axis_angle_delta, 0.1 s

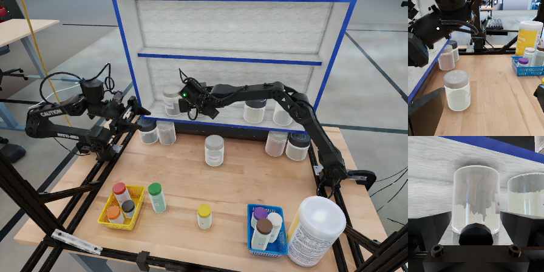R 200 73 222, 86 29 -42, -33 94 -1, 77. L -1 239 257, -1 -98 -18, -100 1 1, 79. Camera -604 -89 740, 74 14 -66, 16 -99 -2

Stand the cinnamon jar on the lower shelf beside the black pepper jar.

right position: 0.1 0.0 -0.5; rotation: -0.14 -0.98 -0.15 0.1; gripper: 5.7
left position: 0.0 0.0 0.0; rotation: 0.26 -0.50 0.82 0.1; gripper: 8.0
